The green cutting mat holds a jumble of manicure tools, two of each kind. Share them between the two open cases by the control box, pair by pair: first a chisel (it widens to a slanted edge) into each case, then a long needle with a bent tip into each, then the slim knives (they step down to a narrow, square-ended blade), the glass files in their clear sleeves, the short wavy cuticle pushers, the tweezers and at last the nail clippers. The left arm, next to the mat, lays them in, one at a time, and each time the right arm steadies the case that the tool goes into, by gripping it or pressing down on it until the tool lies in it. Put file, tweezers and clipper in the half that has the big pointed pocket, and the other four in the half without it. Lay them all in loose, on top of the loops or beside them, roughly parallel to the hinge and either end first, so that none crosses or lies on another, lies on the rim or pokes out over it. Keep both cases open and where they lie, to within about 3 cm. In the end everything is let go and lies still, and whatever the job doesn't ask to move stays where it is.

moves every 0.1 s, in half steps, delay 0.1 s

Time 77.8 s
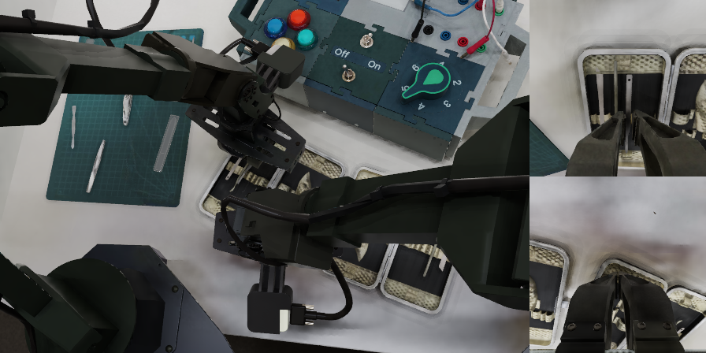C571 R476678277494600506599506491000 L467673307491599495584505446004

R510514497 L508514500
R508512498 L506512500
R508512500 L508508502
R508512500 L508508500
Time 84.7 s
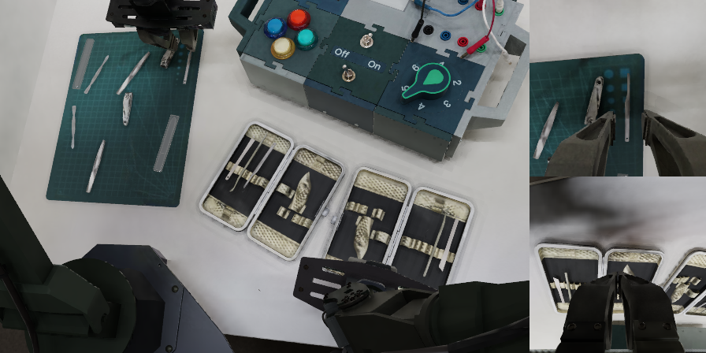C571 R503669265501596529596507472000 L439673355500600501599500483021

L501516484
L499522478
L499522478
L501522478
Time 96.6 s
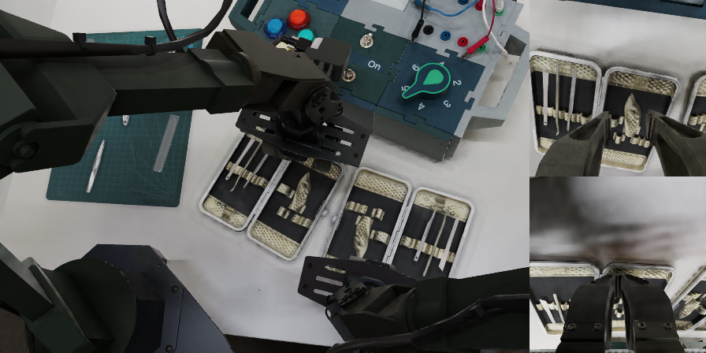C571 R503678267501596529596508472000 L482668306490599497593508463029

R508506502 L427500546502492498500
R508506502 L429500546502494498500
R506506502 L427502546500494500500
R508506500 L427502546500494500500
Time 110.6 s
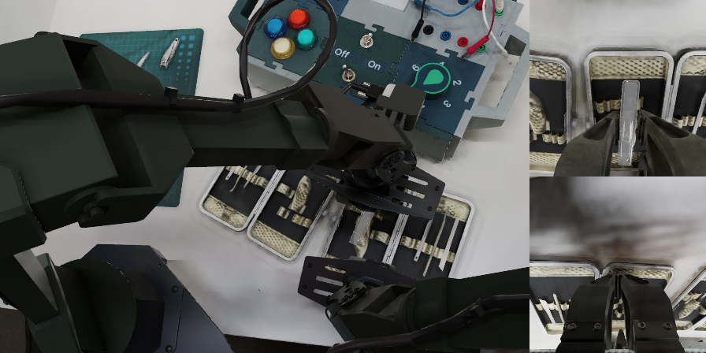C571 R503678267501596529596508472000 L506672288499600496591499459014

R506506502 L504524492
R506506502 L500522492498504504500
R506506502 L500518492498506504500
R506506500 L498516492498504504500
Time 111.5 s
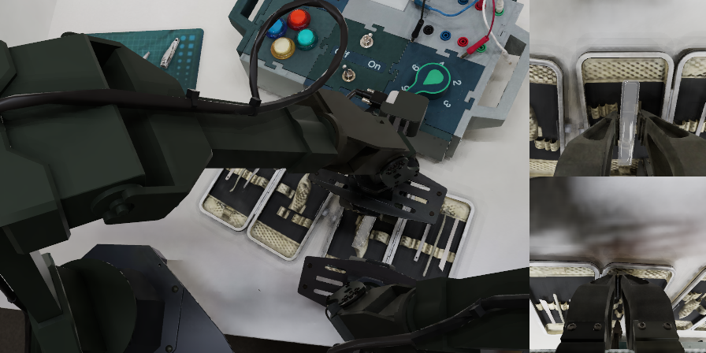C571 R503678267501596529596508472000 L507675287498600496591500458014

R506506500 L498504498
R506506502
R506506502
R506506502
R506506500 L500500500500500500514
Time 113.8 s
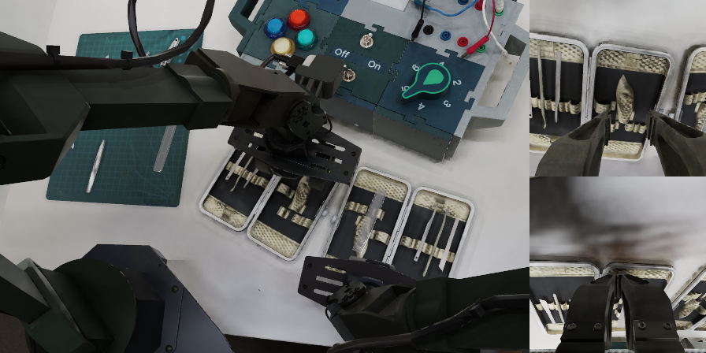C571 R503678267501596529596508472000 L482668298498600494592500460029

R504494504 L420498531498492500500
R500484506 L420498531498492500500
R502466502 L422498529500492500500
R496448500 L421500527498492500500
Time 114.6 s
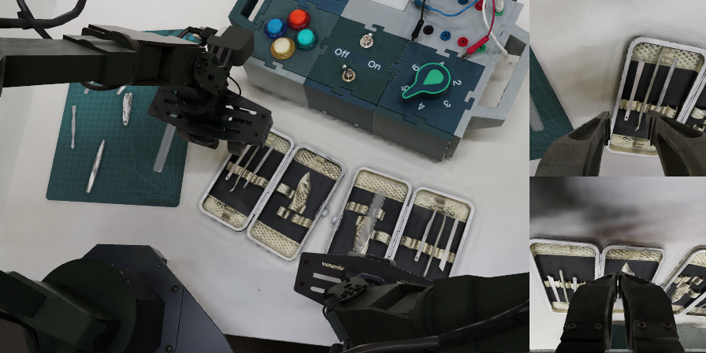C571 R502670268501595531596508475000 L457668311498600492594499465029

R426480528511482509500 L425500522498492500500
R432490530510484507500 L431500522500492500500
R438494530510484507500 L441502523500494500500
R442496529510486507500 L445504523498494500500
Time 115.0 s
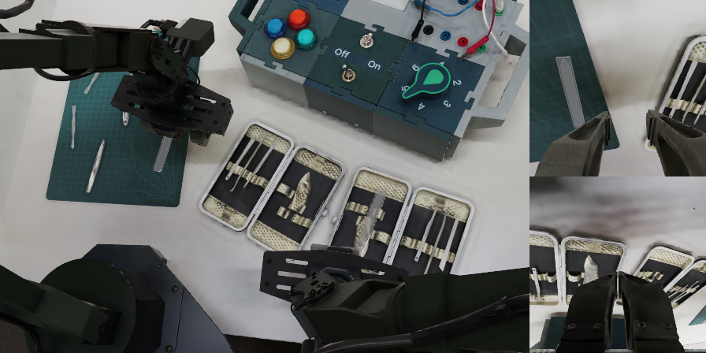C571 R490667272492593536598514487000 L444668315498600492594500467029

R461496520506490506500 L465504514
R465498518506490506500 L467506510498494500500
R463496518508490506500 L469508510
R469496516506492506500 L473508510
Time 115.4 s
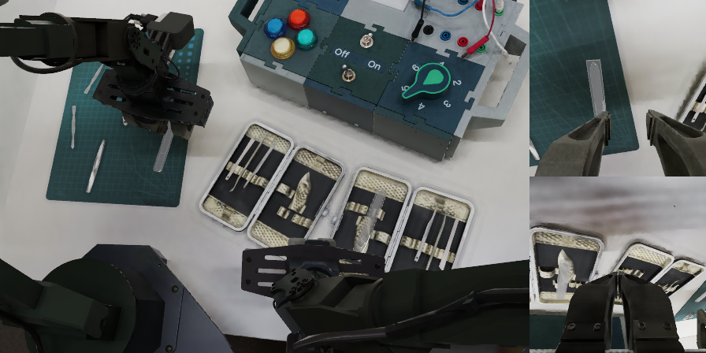C571 R484668274487591539598516494000 L439669318498600491595499468029

R473498514506492506500 L475508509500494500500
R473500514506492506500 L478510507
R473500514506492506500 L476510509498494502500
R479498511504494506500 L482508505
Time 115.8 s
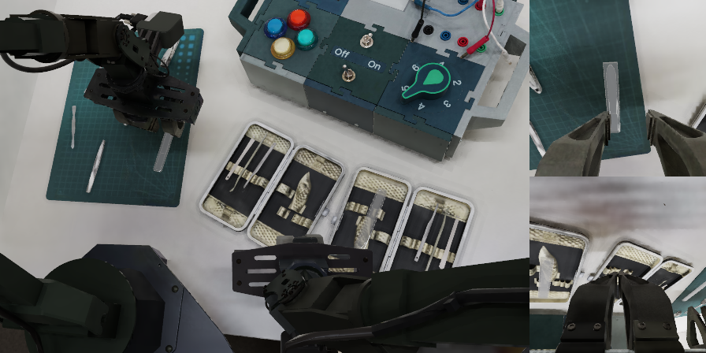C571 R481668276483589542598518500000 L435670319497600491595499469029

R481498511504494504500 L484508503
R483502511506494504500 L484510503
R483502511506494504500 L484510503500494500500
R484502509504496504500 L488510503
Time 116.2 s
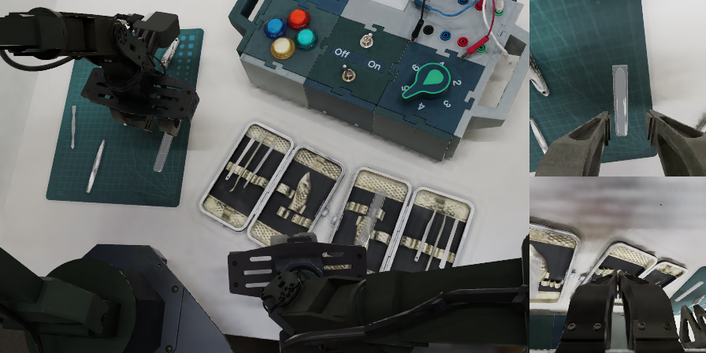C571 R479669277481588543598519505000 L433671320497599490595500470029

R486502509 L490512503
R490500507 L492508500
R492498504 L492504500
R492496504 L494502500
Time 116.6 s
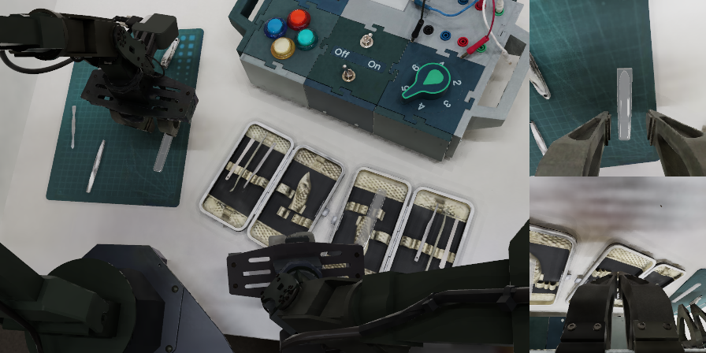C571 R478671277479587544598520507000 L433672320497599490596500471029

R492494506 L494502500
R490494507 L494502500
R492494504 L494502500
R494496504 L496502500
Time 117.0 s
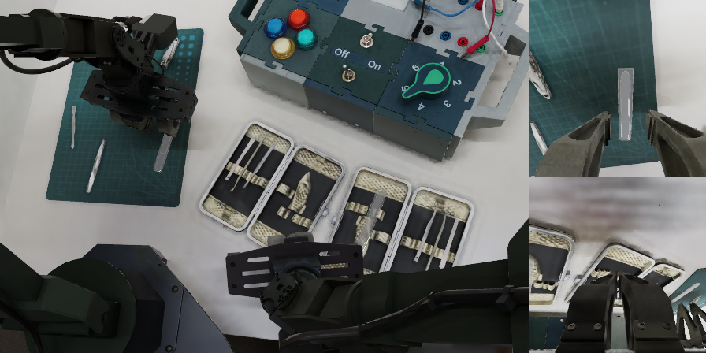C571 R477670277479587544598520507000 L432673320497599490596500471029

R496496504
hold
hold
hold
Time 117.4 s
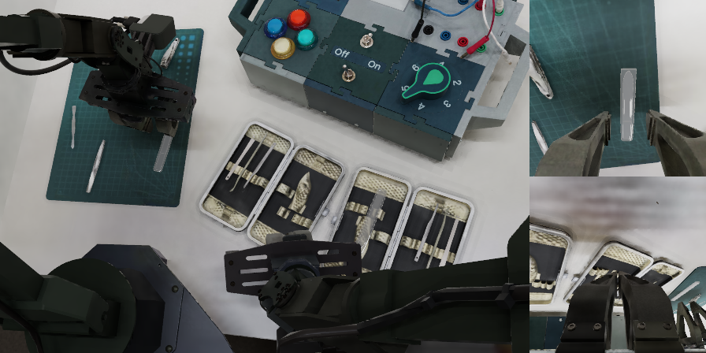C571 R477670278479587544598520506000 L432673321497599490596500472029

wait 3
L500504496
L498510494
L497512490
L497514486
L497516482
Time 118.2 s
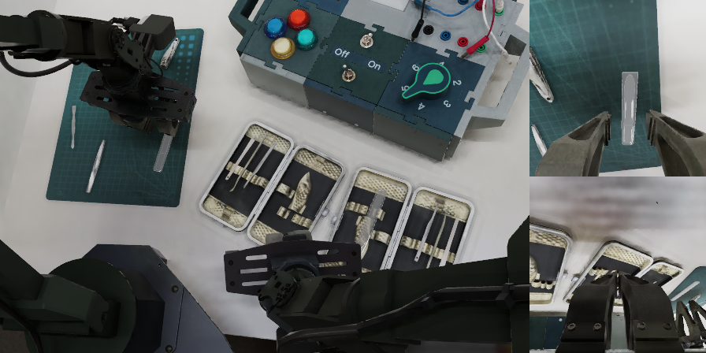C571 R477670278479587544598520506000 L432674321497600491596500472029

L497514482
L499516482
L499516480
L499516482
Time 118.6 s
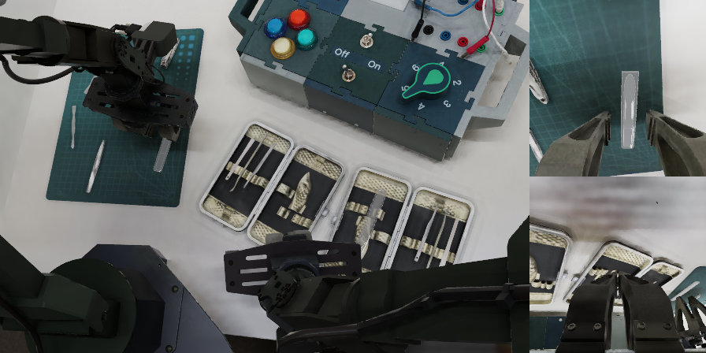C571 R477670278479587544598520506000 L432676320497600491596500472029

L499516482
L499516482
L499514480
L499514482
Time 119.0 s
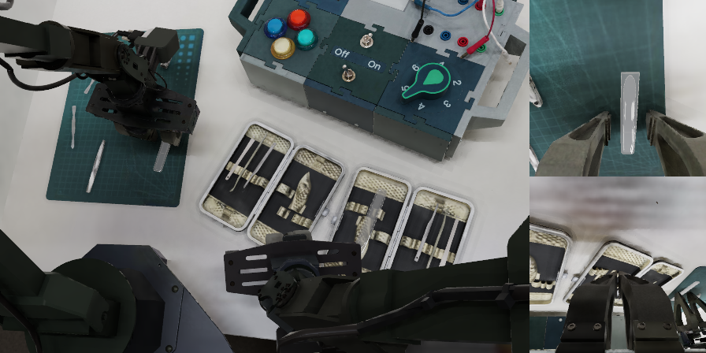C571 R477670278479587544598520506000 L432678319497600492596500472029

L499516480
L500500500500500500500
L500500500
L500502496
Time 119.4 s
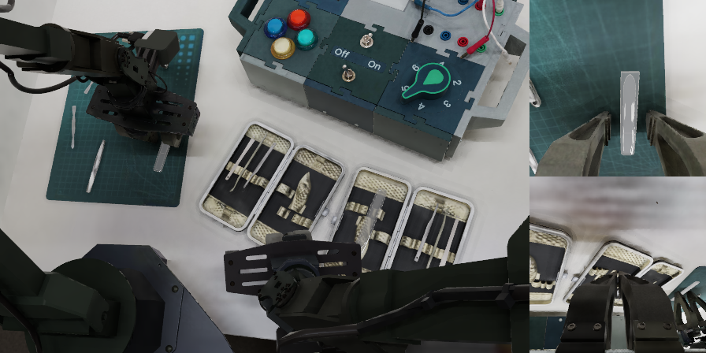C571 R477670278479587544598520506000 L432679319497600492596500472029

L500502496
L500502496498500500471
L500502496498500500471
L500502496500500500484
L500500498500500500488
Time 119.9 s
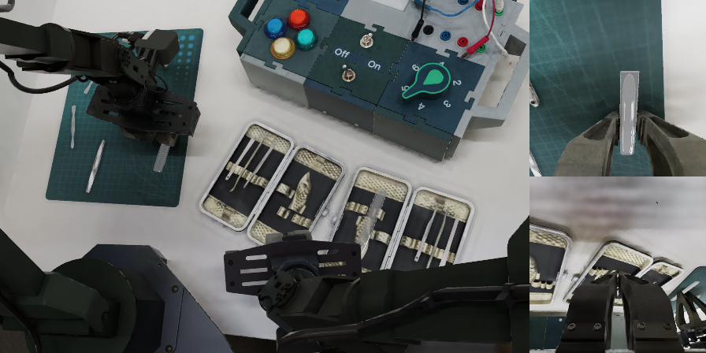C571 R477670278479587544598521506000 L432679319498600492596500472013

L500502496500500500488
L500500498500500500488
L500482496500500500507
L500462496
L500442498
L500434498
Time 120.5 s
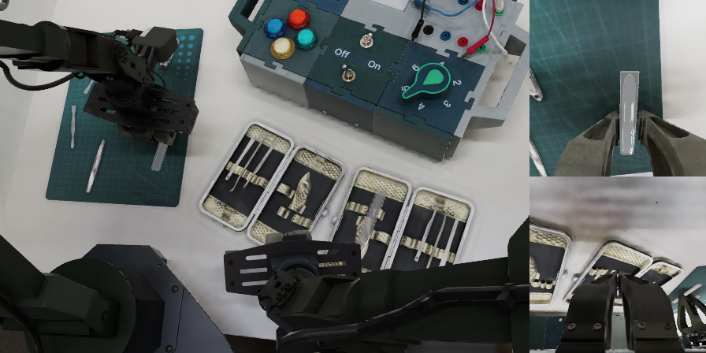C571 R477670278479587544598521506000 L432674318497600491596500472013

L500454498
L500476498
L500490500
L500492500
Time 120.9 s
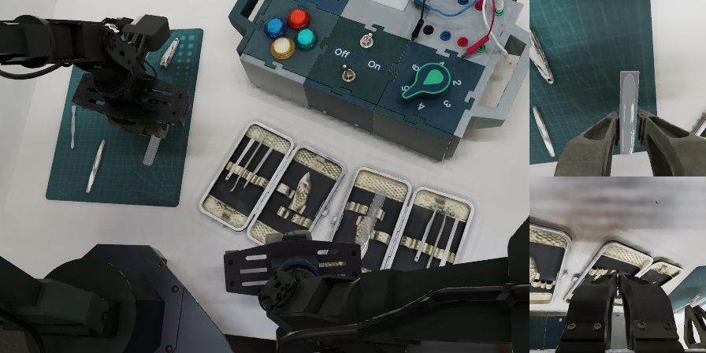C571 R477670278479587544598521506000 L432669318497600491596500472013

L500492500
L500492500
L500494500
hold
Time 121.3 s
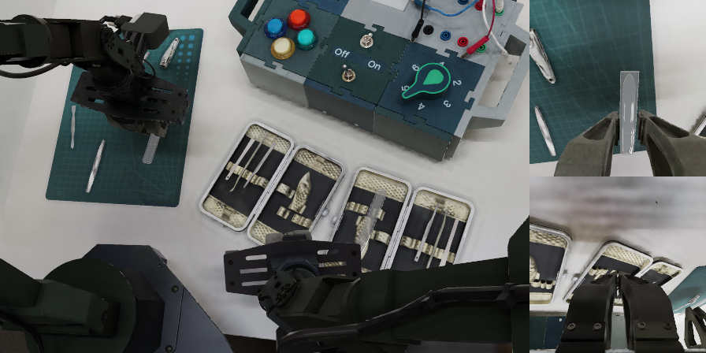C571 R477670278479587544598521506000 L432668319498600492596500472014

hold
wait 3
R498512502 L516500491498504500500
R498520506 L531500484498506502500
R498530506 L555500475498508502500
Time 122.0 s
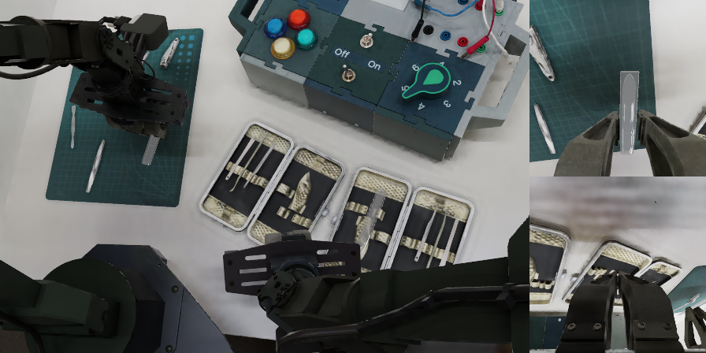C571 R476670278478587544597521507000 L433668317497600491596500472014

R500536506 L568500470498510502500
R500534502 L572500468498512502500
R500532502 L574500466498510500500
R502528502 L574500466498510500500
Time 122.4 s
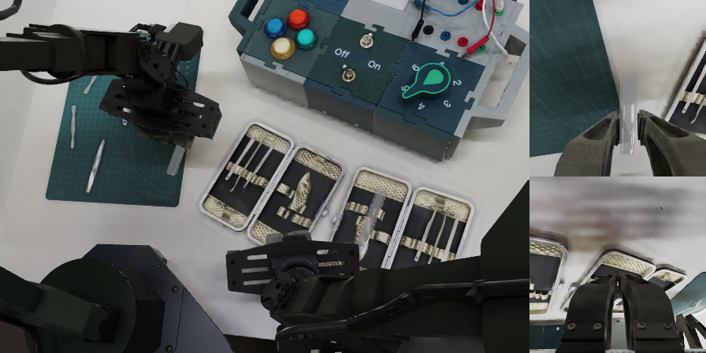C571 R476674278478587544597521507000 L443668312496599490594501467014

R502526502 L572500466498510500500
R504522500 L572500464498510502500
R506520498 L572500464498508502500
R508518498 L572502462498510502500
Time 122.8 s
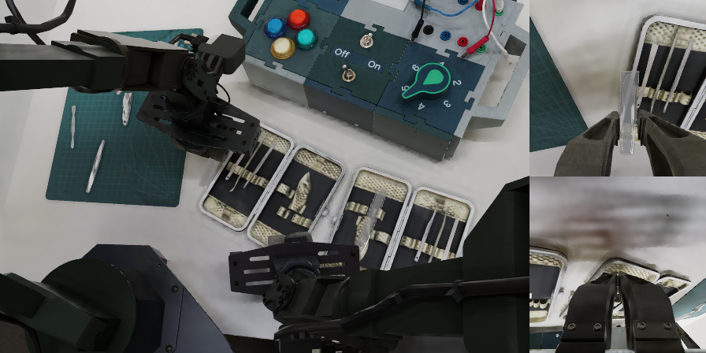C571 R476677278478587544597522506000 L456668306495599490592501462014

R510518497 L574500466498510502500
R512518497 L570502470498510500500
R510516497 L567504474498510500500
R512514497 L561510476496508502500
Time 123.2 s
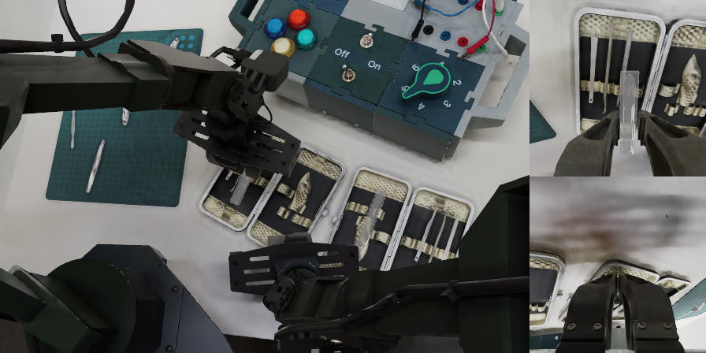C571 R476678279477586545597523506000 L467668300494599489590501457014

R512514497 L557514479496508502500
R512514497 L537512486498506502500
R512514497 L533514488498506500500
R512514499 L533514490498506500500
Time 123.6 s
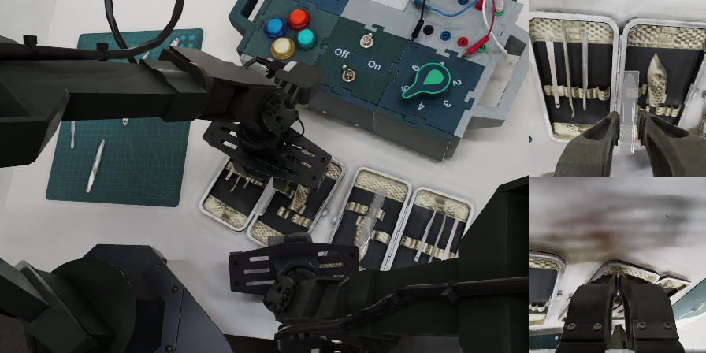C571 R476678279477586545597523506000 L475669296493599487588500453014

R512514497 L530512492
R512514497 L528514494500506500500
R512514497 L524516495500506500500
R512514497 L524516497
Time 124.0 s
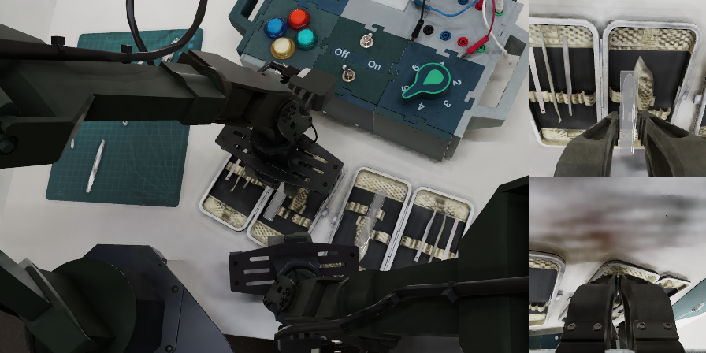C571 R476678279477586545597523506000 L478671295492599486587500450014

R512514497 L520512499
R512514497 L518514499500504500500
R512514497 L516516497500504502500
R512514497 L516516497500506502500
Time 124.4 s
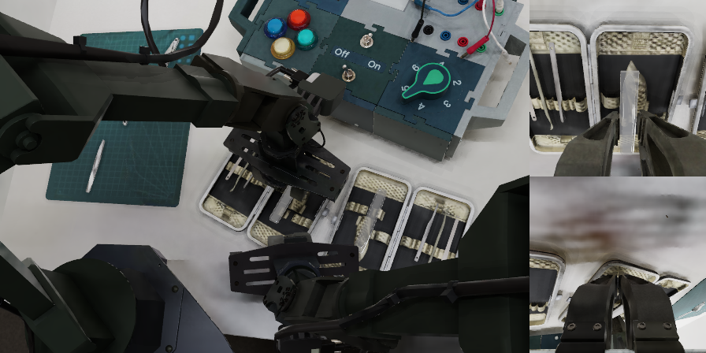C571 R476678279477586545597523506000 L480673294492599486586500448014

R512514497 L514514499
R512514497 L512514501
R512514497 L512510501
R512514497 L510506501
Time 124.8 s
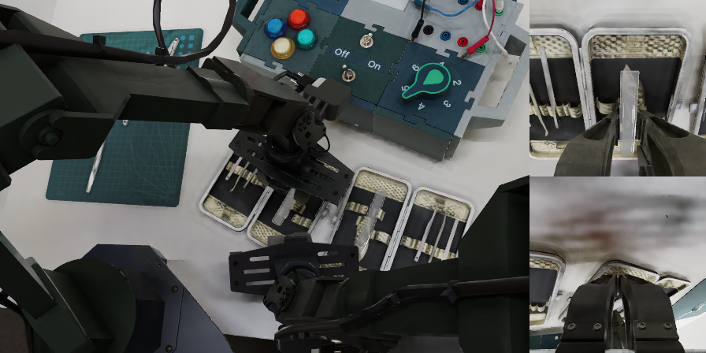C571 R476678279477586545597523506000 L480675294491599486585500447014

R512514497 L510504501
R512514497 L510506501
R512514497 L510504501
R512514497 L506504500
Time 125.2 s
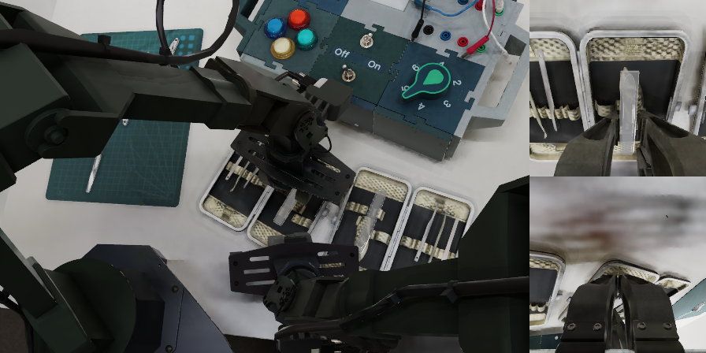C571 R476678279477586545597523506000 L481675294491599486584501446014

R512514497
R512514497
R512514497
R512514497
R512514497
R512514497 L500500500500500500514
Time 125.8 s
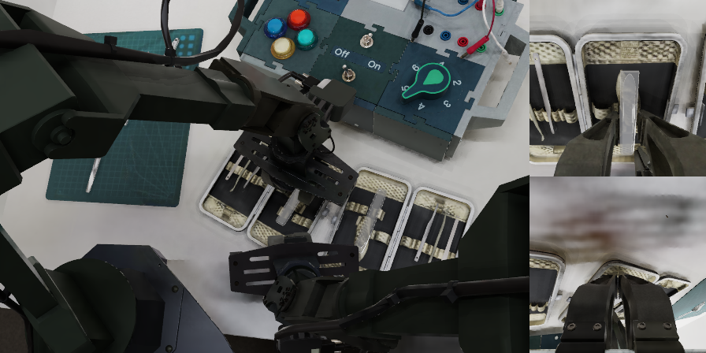C571 R476678279477586545597523506000 L481675294491599486584501446014

R512514497 L500500500500500498508
R512514497
R512514497
R512514497
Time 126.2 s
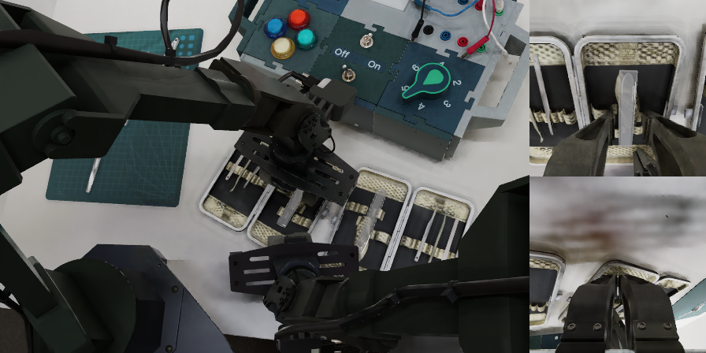C571 R476678279477586545597523506000 L482675294491599487585500447022

R512514497
R512514497
R512514497 L490484503500496500500
R512514497 L482470505502492500500
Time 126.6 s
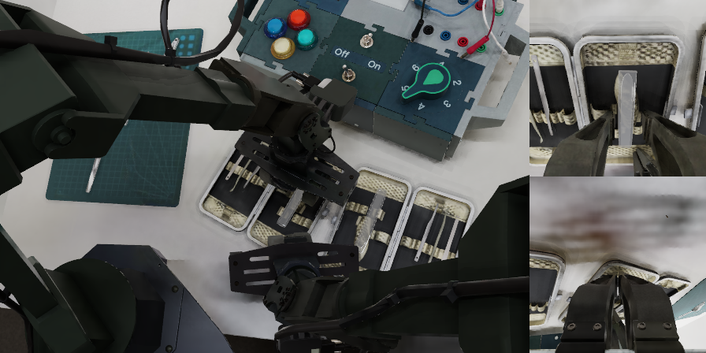C571 R476678279477586545597523506000 L482675294491599487584500446022

R512514497 L461462514502488500500
R512514497 L441464523502486502500
R512514497 L430474530504484502500
R512514497 L426482528504486500500
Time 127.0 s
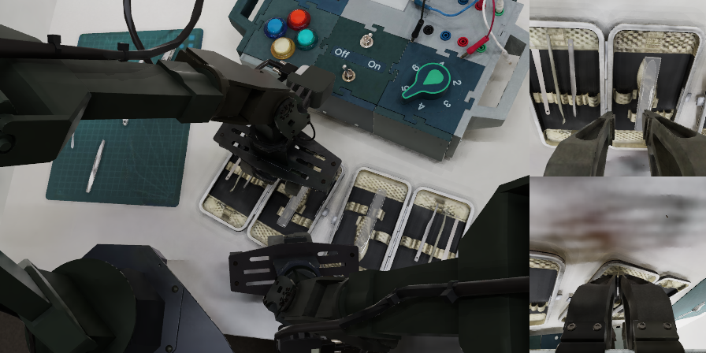C571 R476678279477586545597523506000 L474669297492599488588501453022

R512514497 L424490528504486500500
R512514497 L424494530504486500500
R512514497 L424498528504488500500
R512514497 L423498526504488500500
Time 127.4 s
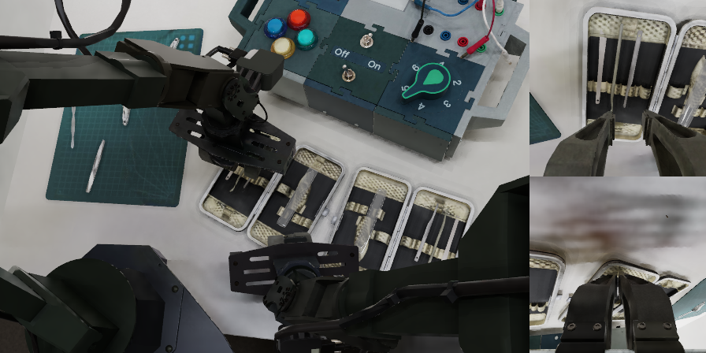C571 R476678279477586545597523506000 L463668302493599489591502458022

R512514497 L423498526504486500500
R512514497 L426500528504486500500
R512514497 L425500526502488500500
R512514497 L425500526502488500500
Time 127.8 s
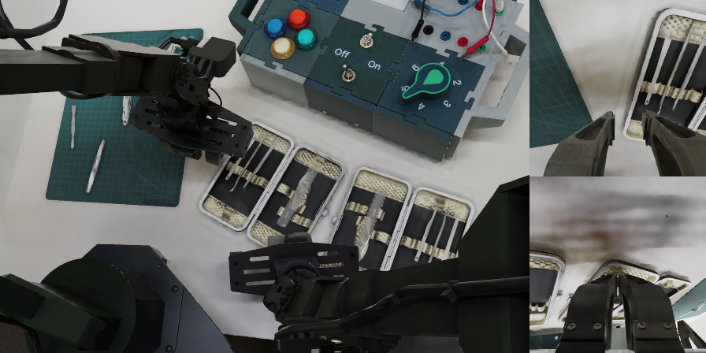C571 R476678279477586545597523506000 L450668307494599491594502465022

R512514497 L423498526502486500500
R512514497 L425500526504486500500
R512514497 L426498528504486500500
R512514497 L426498530504488500500
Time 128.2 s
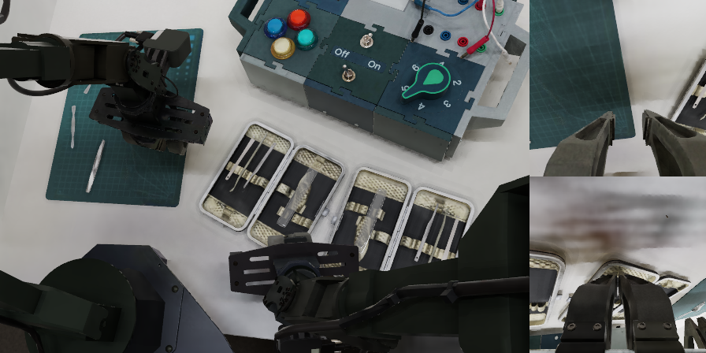C571 R476678279477586545597523506000 L435668312496600492596502473022

R512514497 L426498534504486500500
R512514497 L426502534504486500500
R512514497 L426502534504486500500
R512514497 L424502534504486500500
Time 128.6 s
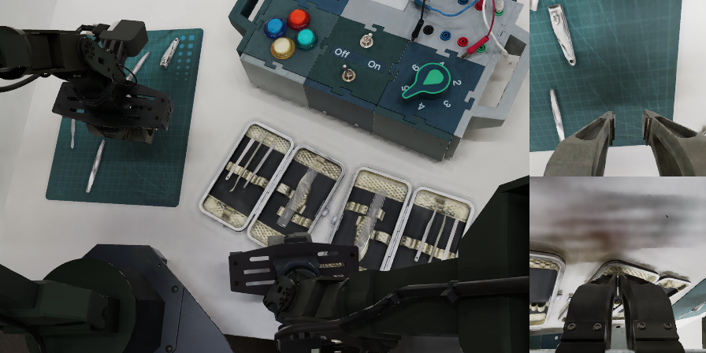C571 R476678279477586545597523506000 L424668317496600494598502479022

R512514497 L426500534504486500500
R512514497 L426500532502486498500
R512514497 L430500530502486498500
R512514497 L433502528502486498500
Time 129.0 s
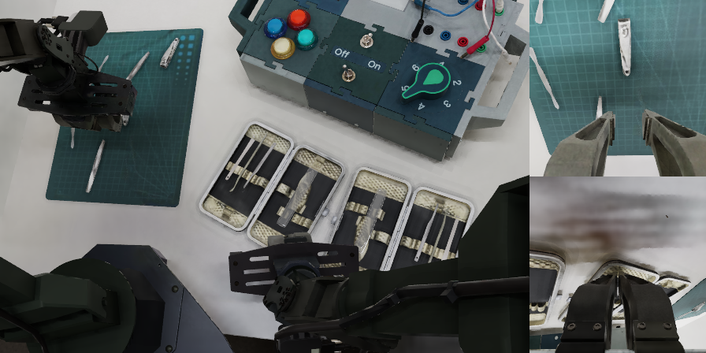C571 R476678279477586545597523506000 L412668322498600495599502486022

R512514497 L439504528504486500500
R512514497 L443504525504486500500
R512514497 L465504516502490500500
R512514497 L467506514502490498500
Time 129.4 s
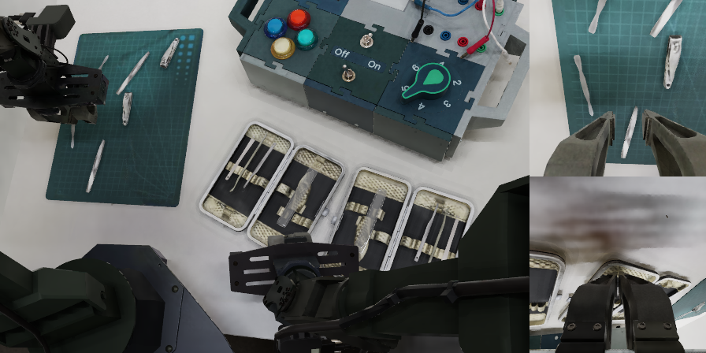C571 R476678279477586545597523506000 L402669326498600497600501494022

R512514497 L469506516502490498500
R512514497 L471504514502490500500
R512514497 L475506511502490500500
R512514497 L476508509502492500500
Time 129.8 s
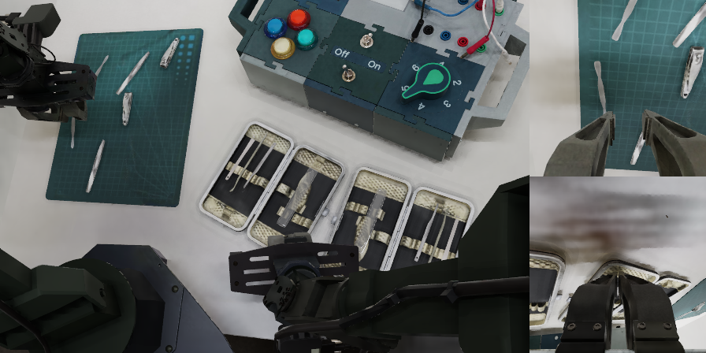C571 R476678279477586545597523506000 L398670328499600497600501498022

R512514497 L477506511502490500500
R512514497 L480504509502492500500
R512514497 L482504509504492500500
R512514497 L482508509504492500500
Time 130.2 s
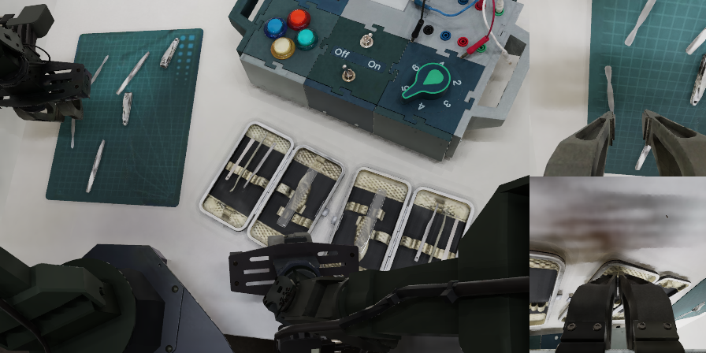C571 R476678279477586545597523506000 L396671329500600498600500502022

R512514497 L482508509502492500500
R512514497 L484508509502494500500
R512514497 L488508507
R512514497 L490504507
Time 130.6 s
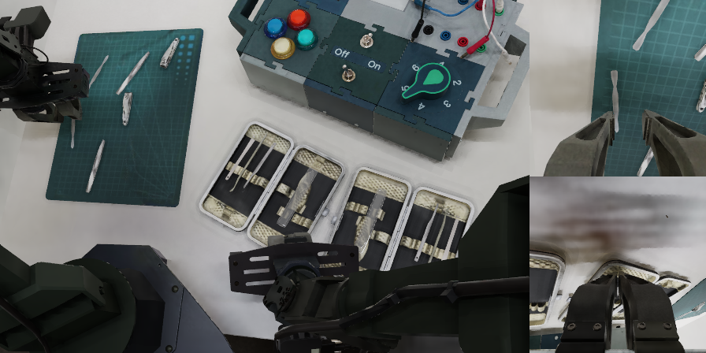C571 R476678279477586545597523506000 L395673329500600498600500504022

R512514497 L490502505
R512514497 L490498505
R512514497 L490498505
R512514497 L492498504
R512514497 L492498504
R512514497 L494500502
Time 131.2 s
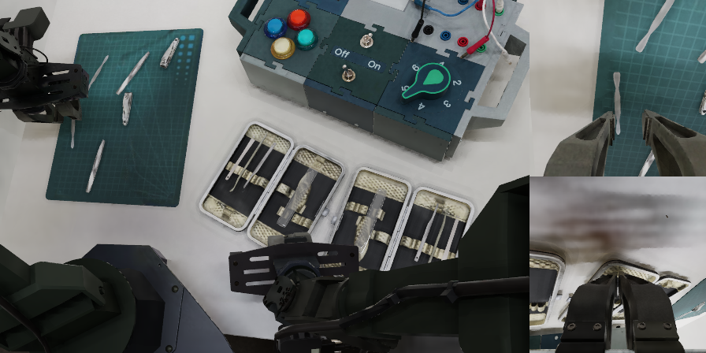C571 R476678279477586545597523506000 L394673329500600499600500505022

R512514497 L496500504
R512514497
R512514497
R512514497
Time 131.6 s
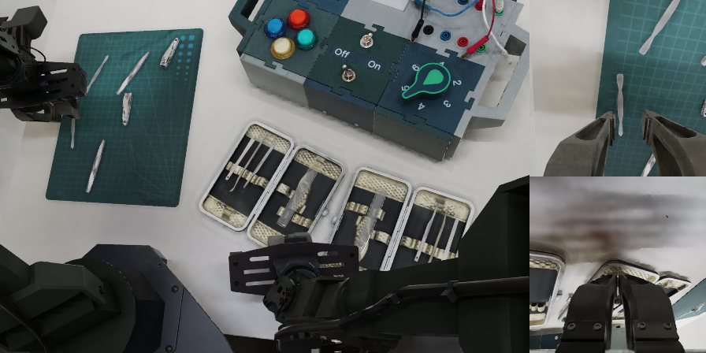C571 R476678279477586545597523506000 L393673330500600499600500505022

R512514497
R512514497 L500506496
R512514497 L498512496
R512514497 L498512496500498500500
R512514497 L498514492
R512514497 L500516492
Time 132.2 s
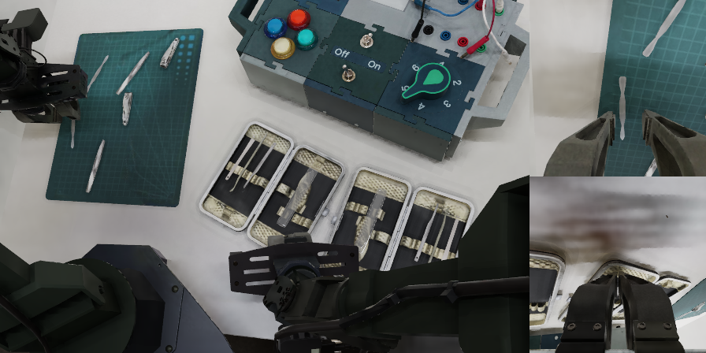C571 R476678279477586545597523506000 L393674330500600500600500506022

R512514497 L501516488
R512514497 L501516486
R512514497 L505516482
R512514497 L505516482
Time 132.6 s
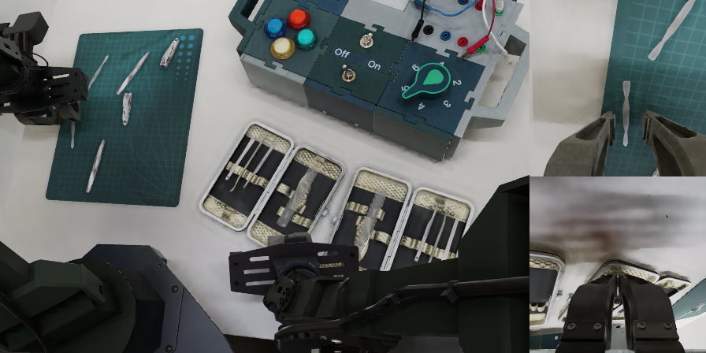C571 R476678279477586545597523506000 L392676330499600501600501506022

R512514497 L507516482
R512514497 L507518482
R512514497 L507518480
R512514497 L509518481
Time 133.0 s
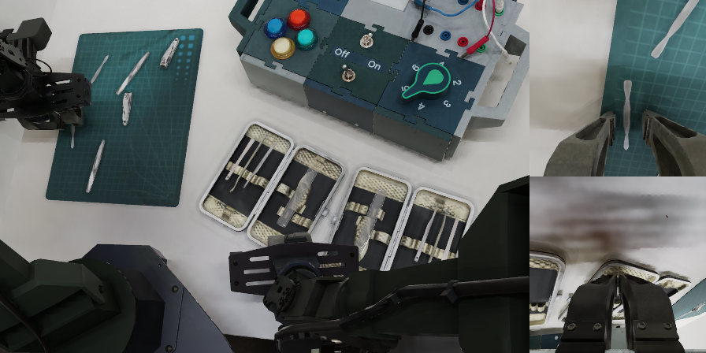C571 R476678279477586545597523506000 L392679329499600501600501506022

R512514497 L500500500500500500500
R512514497 L500500500
R512514497 L502498498
R512514497 L502498496
R512514497 L502496496
R512514497 L502496496
R512514497 L502496496500500500478
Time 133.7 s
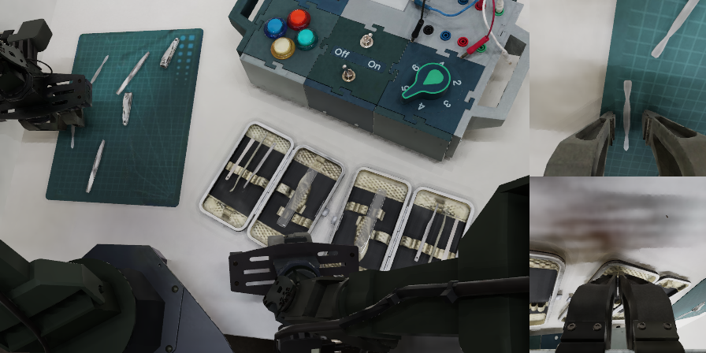C571 R476678279477586545597523506000 L392679329499600501600501506022

R512514497 L502496498500500500478
R512514497 L502496496500500500491
R512514497 L502498496
R512514497 L502498496
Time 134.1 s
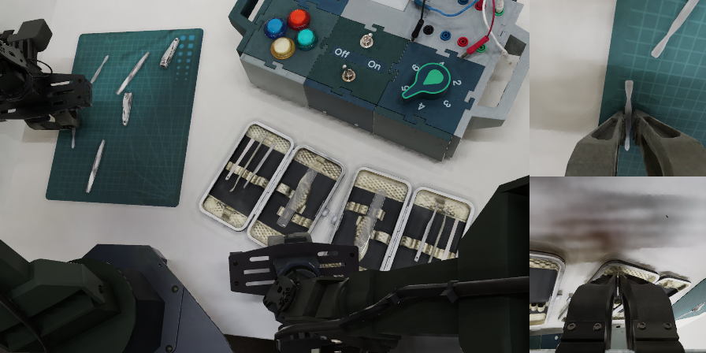C571 R476678279477586545597523506000 L392679329499600501600501506005

R512514497 L502496498
R512514497 L500476500500500500507
R512514497 L500458500
R512514497 L500444500
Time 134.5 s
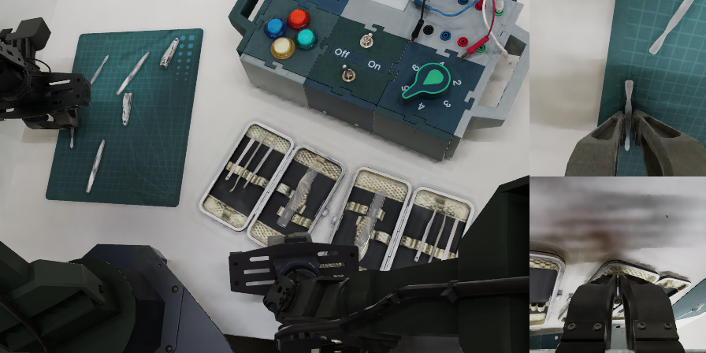C571 R476678279477586545597523506000 L392676329500600501600500506005

R512514497 L500442498
R512514497 L500462498
R512514497 L498484500
R512514497 L498496500
